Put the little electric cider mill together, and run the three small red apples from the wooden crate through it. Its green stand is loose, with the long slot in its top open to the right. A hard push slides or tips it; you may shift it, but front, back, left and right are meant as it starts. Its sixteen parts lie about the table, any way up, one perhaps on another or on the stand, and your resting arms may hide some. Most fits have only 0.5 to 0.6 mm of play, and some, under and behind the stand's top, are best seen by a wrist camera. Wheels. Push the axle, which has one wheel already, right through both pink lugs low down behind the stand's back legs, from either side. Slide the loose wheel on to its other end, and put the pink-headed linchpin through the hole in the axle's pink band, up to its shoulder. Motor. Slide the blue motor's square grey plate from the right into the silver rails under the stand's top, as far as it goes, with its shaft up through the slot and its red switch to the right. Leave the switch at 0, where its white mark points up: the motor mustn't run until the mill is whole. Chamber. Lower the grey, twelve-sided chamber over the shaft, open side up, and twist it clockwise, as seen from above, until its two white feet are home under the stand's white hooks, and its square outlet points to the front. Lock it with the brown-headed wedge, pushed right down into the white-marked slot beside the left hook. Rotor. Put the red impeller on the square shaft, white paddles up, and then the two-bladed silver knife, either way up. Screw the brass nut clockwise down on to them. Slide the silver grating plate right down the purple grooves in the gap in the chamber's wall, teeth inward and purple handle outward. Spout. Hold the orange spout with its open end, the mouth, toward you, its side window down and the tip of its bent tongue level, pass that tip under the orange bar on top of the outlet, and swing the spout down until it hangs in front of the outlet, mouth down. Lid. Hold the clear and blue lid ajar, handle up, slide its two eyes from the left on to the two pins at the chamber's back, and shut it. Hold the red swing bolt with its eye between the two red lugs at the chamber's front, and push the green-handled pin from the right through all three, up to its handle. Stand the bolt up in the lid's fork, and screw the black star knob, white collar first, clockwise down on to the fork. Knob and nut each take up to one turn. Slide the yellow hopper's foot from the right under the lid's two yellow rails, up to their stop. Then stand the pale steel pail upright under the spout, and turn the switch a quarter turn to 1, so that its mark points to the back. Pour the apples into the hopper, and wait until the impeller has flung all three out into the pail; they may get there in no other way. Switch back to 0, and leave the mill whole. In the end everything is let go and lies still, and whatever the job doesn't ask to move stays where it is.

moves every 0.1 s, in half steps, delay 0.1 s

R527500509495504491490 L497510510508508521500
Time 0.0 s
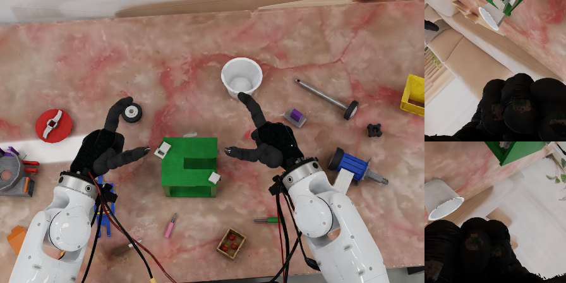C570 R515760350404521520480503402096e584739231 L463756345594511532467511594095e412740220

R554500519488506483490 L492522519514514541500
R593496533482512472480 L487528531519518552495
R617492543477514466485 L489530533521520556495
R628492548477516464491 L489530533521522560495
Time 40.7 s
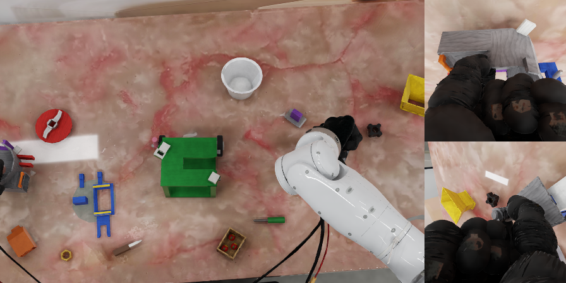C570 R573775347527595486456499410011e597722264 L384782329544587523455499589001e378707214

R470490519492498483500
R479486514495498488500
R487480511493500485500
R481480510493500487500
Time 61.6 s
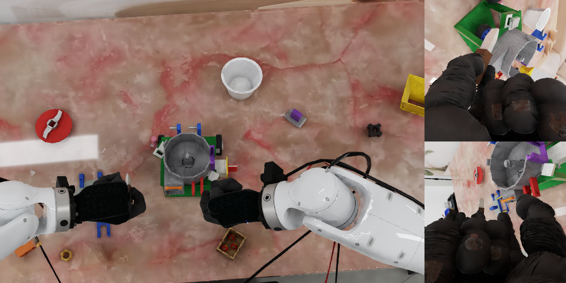C570 R503746313484585550595499532023e615701261 L459762316521595521593474525009e374684245

L522502540459456486494
L520502542455460484494
L520500544454462480494
L520502548454466476494
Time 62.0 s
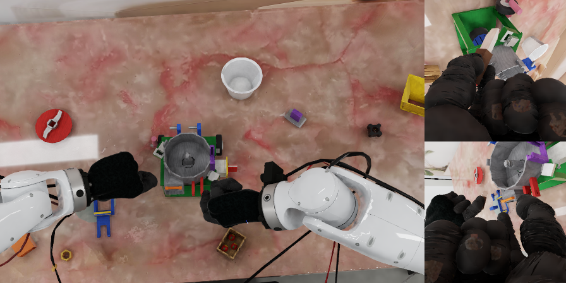C570 R503746313484585550595499532023e615701261 L464762324529596498576478561009e376687251

L519502550452472474494
L517504552453478470494e530534543
L517502554453482466494e536540543
L517506554453484462494
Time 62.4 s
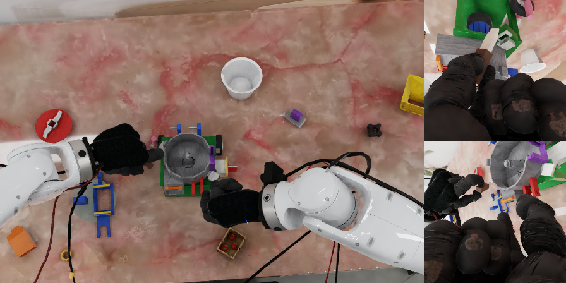C570 R503746313484585550595499532023e615701261 L468761333551581473560489579009e382691260

L517506556454484460494
L512508545463486468494
L509510535472490477494
L504506518485496487494
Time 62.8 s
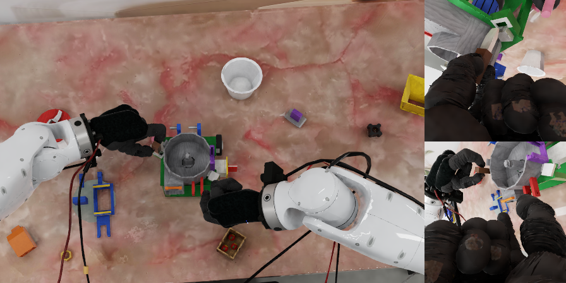C570 R503746313484585550595499532023e615701261 L472761342573555458550500587009e390698268

L499506508
L496502504
hold
hold
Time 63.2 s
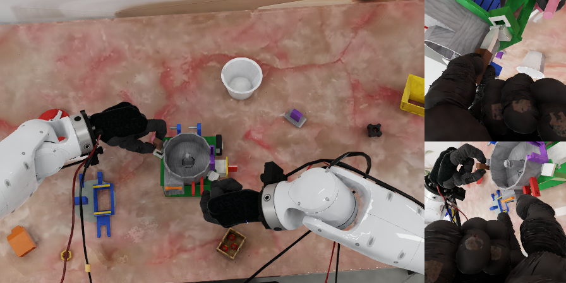C570 R503746313484585550595499532023e615701261 L472762344575550457549502587009e392700270

L498506500
L498512500502496500494
L498512498
L498510498
L498512500
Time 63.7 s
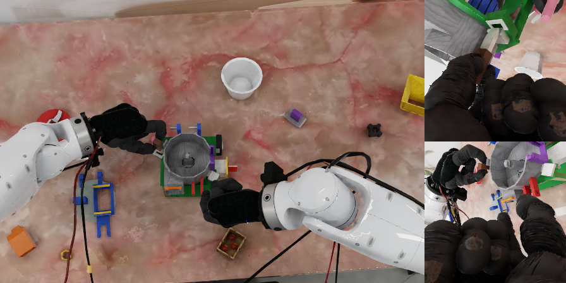C570 R503746313484585550595499532023e615701261 L472763344576550458548501588009e392700269

L498514500
L500516498
L500516500
L500518500
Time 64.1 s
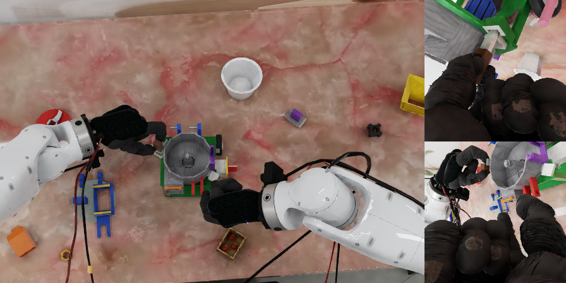C570 R503746313484585550595499532023e615701261 L472766344576550459548500588009e393701270

L498512500
L498512500
L500514500
L500514498
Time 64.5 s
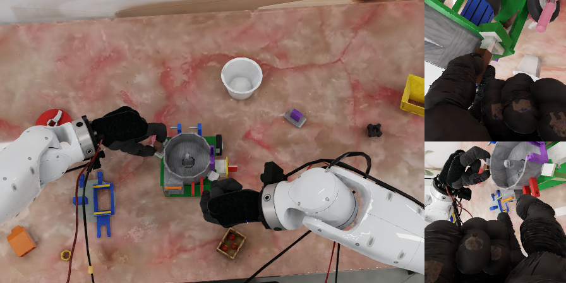C570 R503746313484585550595499532023e615701261 L472768344576550459548500588009e394703270

L500512498
L500514500
L498510500
L500500500
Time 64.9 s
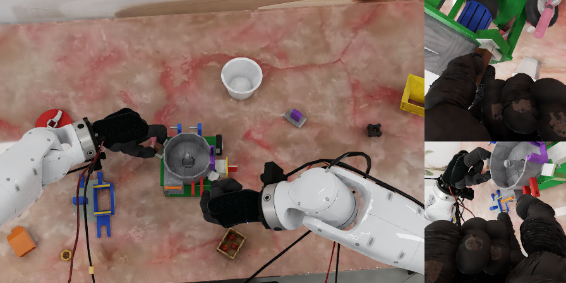C570 R503746313484585550595499532023e615701261 L472770344576550459548500588009e395704270

hold
hold
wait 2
L500502500500500500514
L500502500500500500507
